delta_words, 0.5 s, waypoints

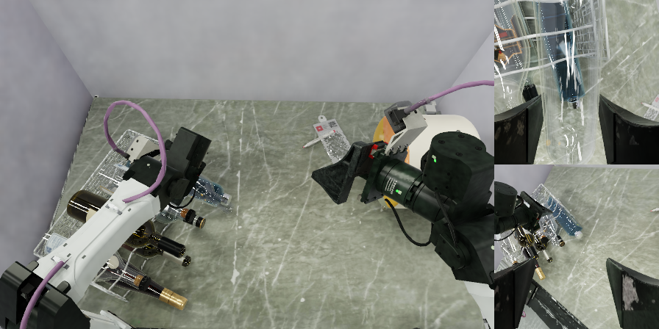R 147 523 290, -60 35 72, 78 45 44, 87. L -162 719 381, -28 76 58, 55 -37 75, 61. Camera 900, -1 87 50, 100 2 0

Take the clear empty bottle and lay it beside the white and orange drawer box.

R left 35 down 31 away 12 tipnear 14 ccw 10 L right 76 up 38 near 36 tipaway 14 cw 13 tipright 11 close 40
